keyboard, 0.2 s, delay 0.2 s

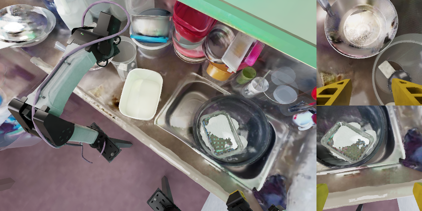R 293 531 -178, 45 75 49, 74 0 -67, 94. L -239 539 395, -36 77 52, 82 -1 57, 44. Camera 776, -1 96 27, 100 1 0

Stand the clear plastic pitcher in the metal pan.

L> a2 f22 w8
